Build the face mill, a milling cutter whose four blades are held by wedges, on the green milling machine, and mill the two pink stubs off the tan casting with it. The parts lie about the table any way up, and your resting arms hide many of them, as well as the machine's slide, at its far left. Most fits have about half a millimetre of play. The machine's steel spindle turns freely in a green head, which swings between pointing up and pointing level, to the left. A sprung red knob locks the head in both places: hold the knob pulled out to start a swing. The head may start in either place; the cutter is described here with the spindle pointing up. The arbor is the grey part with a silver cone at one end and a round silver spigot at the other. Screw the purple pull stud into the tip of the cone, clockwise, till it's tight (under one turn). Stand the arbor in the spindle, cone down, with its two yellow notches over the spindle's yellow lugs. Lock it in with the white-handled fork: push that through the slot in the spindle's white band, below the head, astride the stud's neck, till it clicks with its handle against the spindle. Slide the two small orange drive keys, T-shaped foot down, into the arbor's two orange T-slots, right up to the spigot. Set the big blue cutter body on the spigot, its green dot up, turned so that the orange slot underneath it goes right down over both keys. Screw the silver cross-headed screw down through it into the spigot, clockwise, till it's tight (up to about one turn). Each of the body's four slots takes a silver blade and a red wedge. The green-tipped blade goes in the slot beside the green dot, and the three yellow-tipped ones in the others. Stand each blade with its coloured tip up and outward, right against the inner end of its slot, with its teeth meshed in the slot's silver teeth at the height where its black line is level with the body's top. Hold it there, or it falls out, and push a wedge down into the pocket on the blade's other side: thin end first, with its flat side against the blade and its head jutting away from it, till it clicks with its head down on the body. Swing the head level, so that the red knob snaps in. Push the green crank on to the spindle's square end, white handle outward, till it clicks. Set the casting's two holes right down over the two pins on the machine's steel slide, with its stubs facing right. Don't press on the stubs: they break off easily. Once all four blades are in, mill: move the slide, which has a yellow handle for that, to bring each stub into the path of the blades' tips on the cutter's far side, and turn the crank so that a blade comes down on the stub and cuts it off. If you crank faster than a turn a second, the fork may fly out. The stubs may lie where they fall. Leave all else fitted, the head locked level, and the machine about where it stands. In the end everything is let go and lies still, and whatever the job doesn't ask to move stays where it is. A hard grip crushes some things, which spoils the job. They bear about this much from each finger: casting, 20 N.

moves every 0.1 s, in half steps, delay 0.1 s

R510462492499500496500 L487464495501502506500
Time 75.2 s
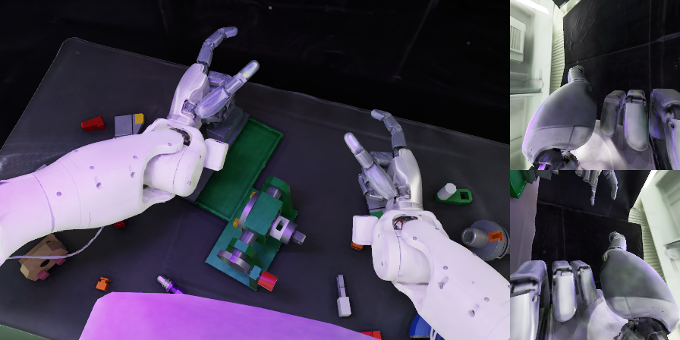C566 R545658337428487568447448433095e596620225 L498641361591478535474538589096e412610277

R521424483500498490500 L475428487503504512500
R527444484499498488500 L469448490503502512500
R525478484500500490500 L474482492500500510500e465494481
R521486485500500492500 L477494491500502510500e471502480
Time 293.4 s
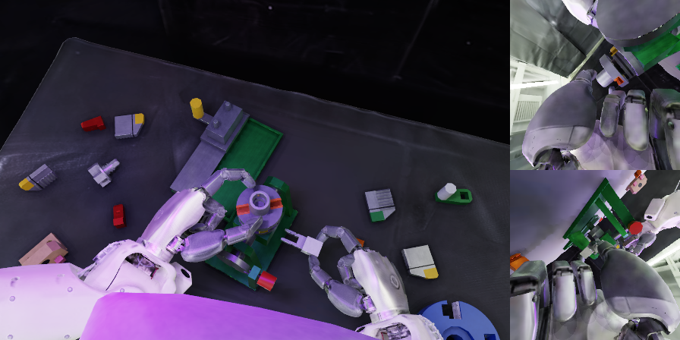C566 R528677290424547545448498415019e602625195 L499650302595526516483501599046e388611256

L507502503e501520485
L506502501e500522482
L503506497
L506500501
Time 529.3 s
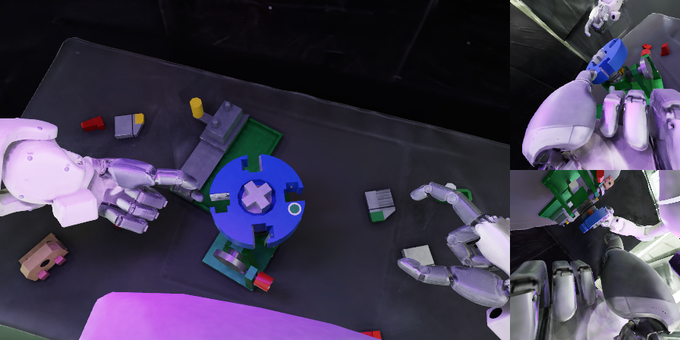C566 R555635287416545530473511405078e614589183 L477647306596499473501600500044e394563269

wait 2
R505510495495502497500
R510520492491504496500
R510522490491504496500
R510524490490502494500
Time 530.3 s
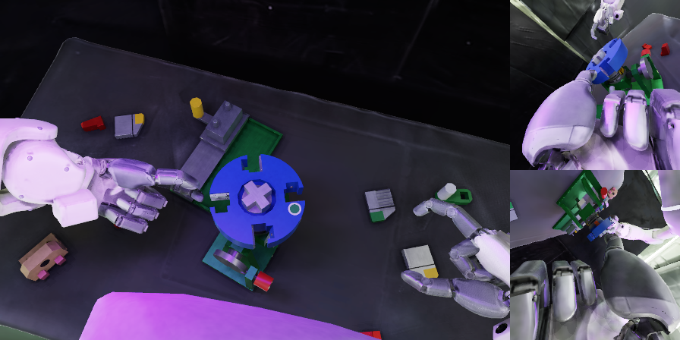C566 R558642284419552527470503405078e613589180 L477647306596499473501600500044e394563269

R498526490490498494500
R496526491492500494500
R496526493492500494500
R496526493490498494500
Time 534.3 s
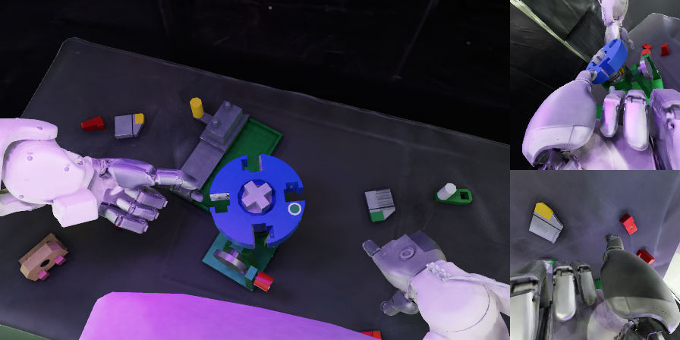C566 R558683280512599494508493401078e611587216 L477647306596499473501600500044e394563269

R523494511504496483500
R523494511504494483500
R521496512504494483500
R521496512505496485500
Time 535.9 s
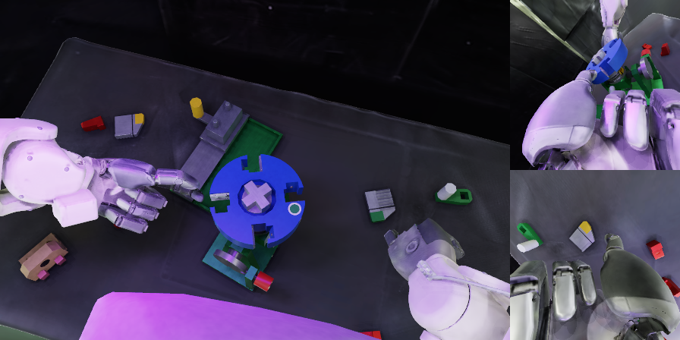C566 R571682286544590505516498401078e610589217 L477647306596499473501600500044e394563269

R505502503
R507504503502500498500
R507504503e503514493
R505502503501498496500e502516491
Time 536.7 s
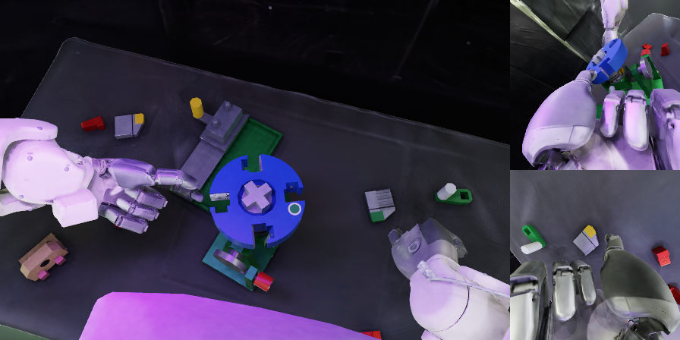C566 R574683287547588507518498402078e610591216 L477647306596499473501600500044e394563269

R507502503501498496500
R505502503
hold
hold
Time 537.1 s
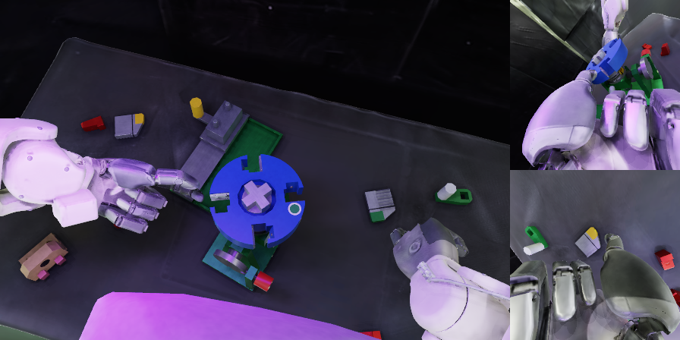C566 R575683288549587508518499402078e610591216 L477647306596499473501600500044e394563269

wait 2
R504506501
R511510502
R511508502498500500500
R511508502
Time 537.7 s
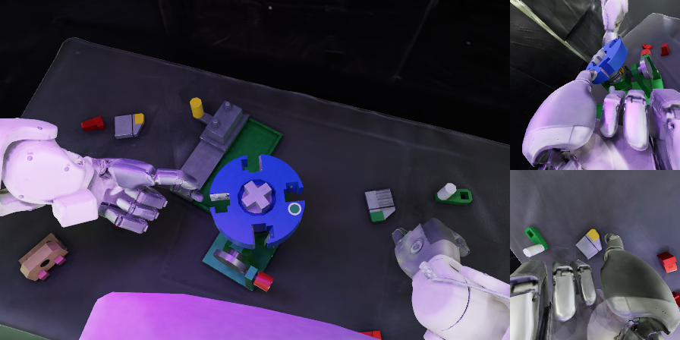C566 R577685288549587508519498402078e610591216 L477647306596499473501600500044e394563269

R509508502
R509506502498500498500
R507506503
R506506501
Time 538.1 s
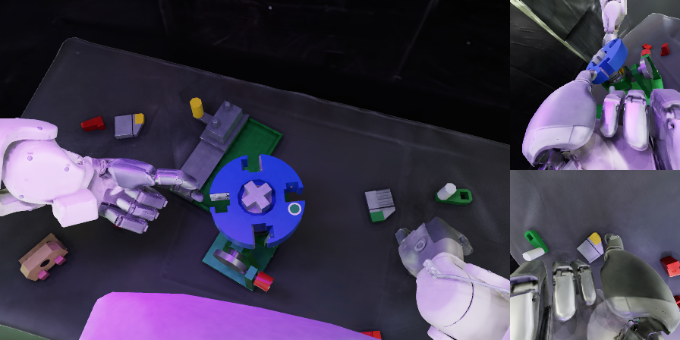C566 R578686288550587507518497402078e610591216 L477647306596499473501600500044e394563269

R506504501
R506504501
R502502502
R502504500
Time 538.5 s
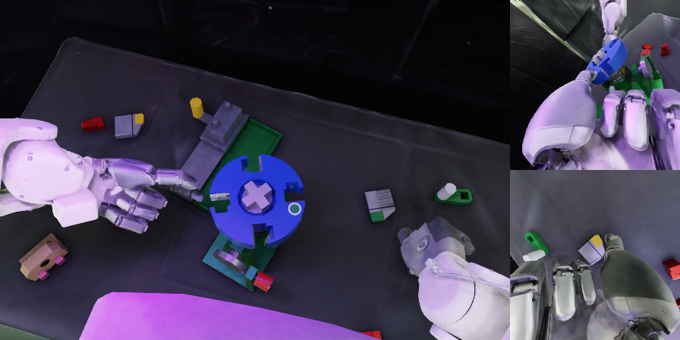C566 R580687289550586507518497402078e610592217 L477647306596499473501600500044e394563269

R502506500
R504506501
R504506501
R502508500
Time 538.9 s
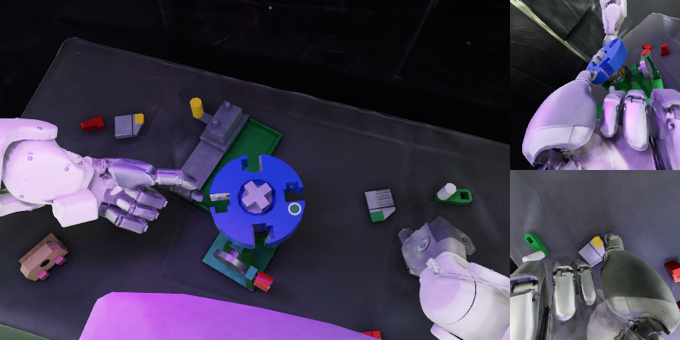C566 R581688289550586507518497402078e610592217 L477647306596499473501600500044e394563269

R502508500
R502506502
R502506502
R502504500
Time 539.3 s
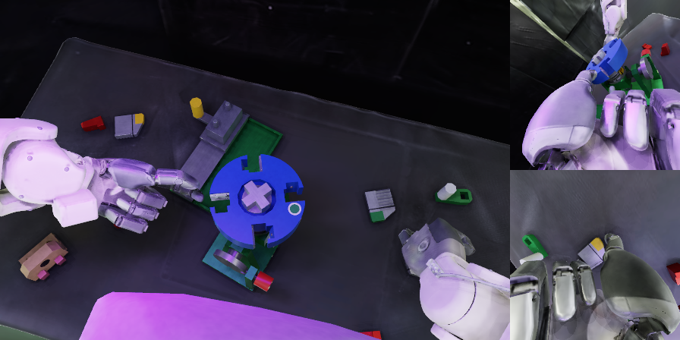C566 R581689289550586506518497402078e610592217 L477647306596499473501600500044e394563269

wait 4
R502502500
R502504500
R500500500
hold
R500500498
R502498498
hold
hold
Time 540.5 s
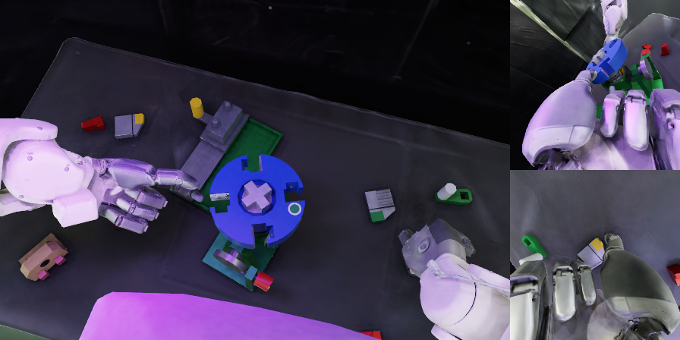C566 R581690289550587507519497402078e610592217 L477647306596499473501600500044e394563269

hold
hold
R500502500
hold
hold
R500502502
hold
R500500500
hold
R500498500
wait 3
R500500500500500500460
R500500500500498500460
R500500500500498500460
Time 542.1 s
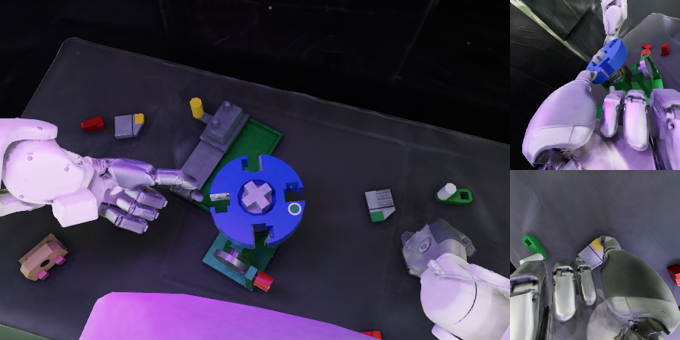C566 R581689289550586507519497402056e610592217 L477647306596499473501600500044e394563269

R498500500500500500460
R498500500500500500460
hold
hold
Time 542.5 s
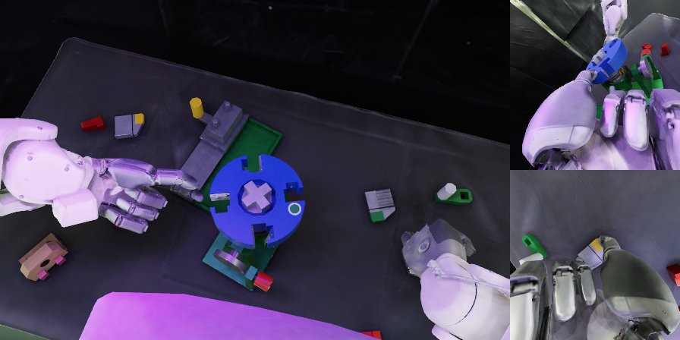C566 R581689289550586507519497402055e610592217 L477647306596499473501600500044e394563269

hold
R496488499498500502490 L499502504506498501500
R493478497499502504490 L496506509510496500500
R493474497499502506490 L496508509510494498500
R491474496497502507490 L496508509512494499500
R493474495497504507490 L496506509512494499500
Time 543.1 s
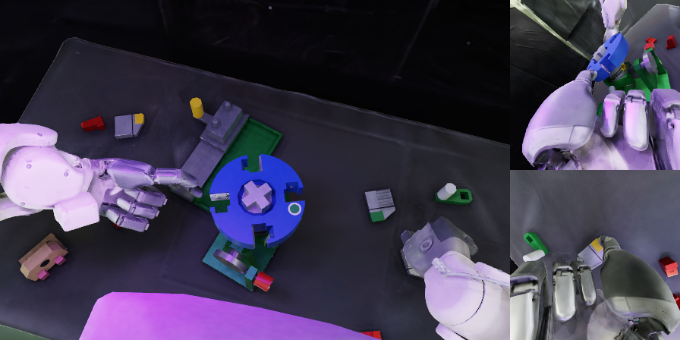C566 R579685288547588505518496402055e611591215 L476648308597500476502600507044e393564269

R493476497499502506490 L496506509510494500500
R487486495498502511490 L492508510512494499484
R479496490497506515490 L490506512516494500484
R475500489496506517490 L489506513516492500495
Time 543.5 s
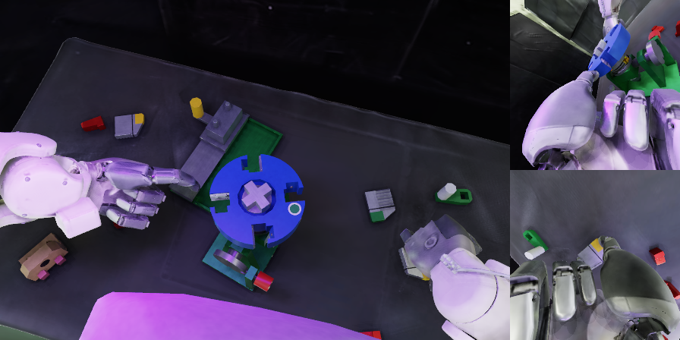C566 R577681287540592503516496401055e612589212 L475650310598502480501598517033e392565268

R475502489496504517490 L489506513516492500500
R486502493498502511490 L492506508510496500500
R486502493498504511490 L490502508511496502500
R477504489495506515490 L484500512515494503500
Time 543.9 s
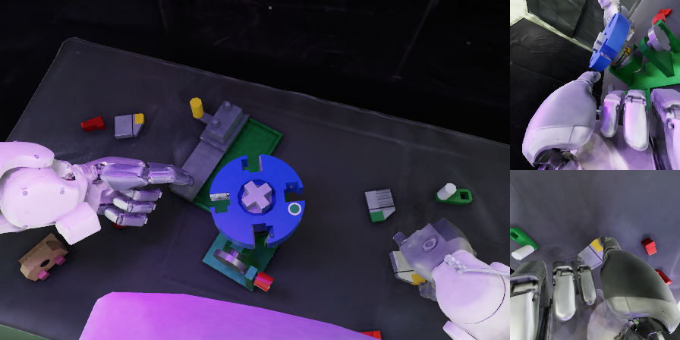C566 R572682285530595500514495401055e612590210 L473651312599505485500596528029e390566266

R475506489496506517490 L483500514517492502500
R475506489496504519490 L481502515517492502500
R486502493498502511490 L488500509511496502500
R488500492498504511490 L488498509513496501500
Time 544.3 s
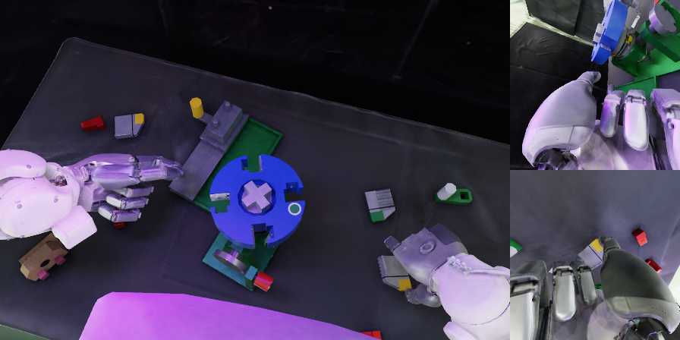C566 R567683283518598496511494401055e612591209 L469651314599508491496592538029e388567264

R479502490498506517490 L480496513517494504500
R475502489496506519490 L476496513520494506500
R479502490496506517490 L480496513517496504500
R482498492498506517490 L480494513515496505500
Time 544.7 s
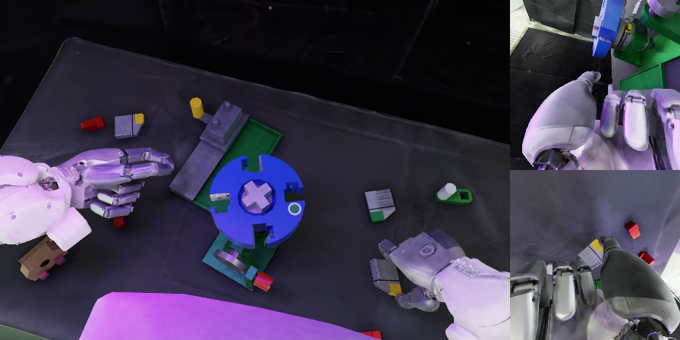C566 R563683281506600493508493401055e613591207 L465650317599512495492586550029e385567261

R480496492498508519490 L478492513520496506500
R480496492499508521490 L478490511522496507500
R486496493498504517490 L483494508515498505500
R487492495498506517490 L484490510515500505500
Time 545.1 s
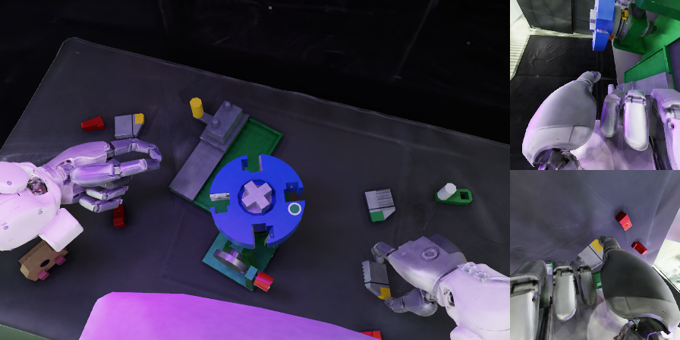C566 R559682279491599492504492400055e613592205 L461649319599517500487578561029e383568258

R482488494499510521490 L480488511523500509500
R484488493499510523490 L480486511525498509500
R484482493500512529490 L479482509529502510500e482506473
R484474493499514533490 L481476506534504513500e481506471
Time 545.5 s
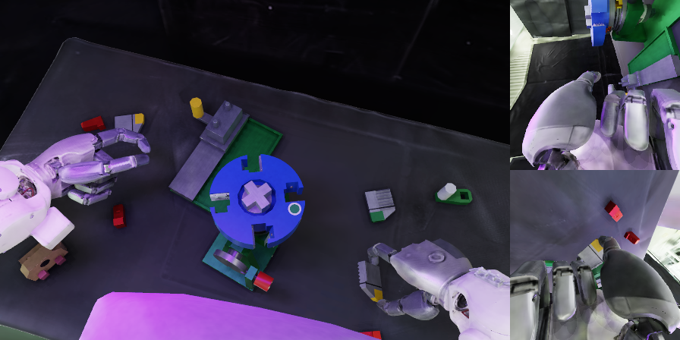C566 R555679278474596492499491400055e614592201 L457647321597523503482566573029e381568255

R491466496502516534490 L487474505534506513500
R496462499504518534490 L494472501534510513500
R504456501505518532490 L500470498534510513500
R512450506507518531490 L504470499536510513500
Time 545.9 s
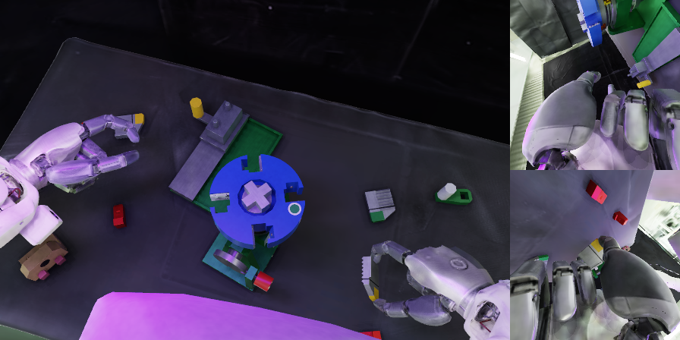C566 R554672277450586498489491401055e614592194 L454641321595532505481543588029e378567251

R512460506505514523490 L506478499526508508500e493504489
R511472504505510515490 L504486499515504505500e492508490
R509474504505508513490 L502488500513502503500
R509476504505508511490 L504488499515504503500
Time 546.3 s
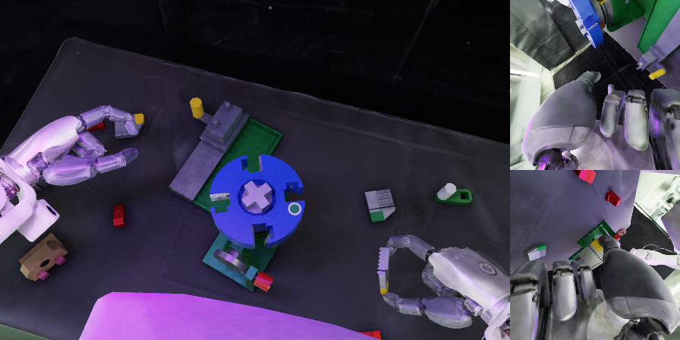C566 R556664278436577507481493402055e614591187 L455637321593537506483525595029e377567249

R510474506505508511490 L504488499515504503500
R507482505504504507490 L502492500509502502500
R507484505503504505490 L504492499508502500500
R510478506504506509490 L504490499511502502500e494510493
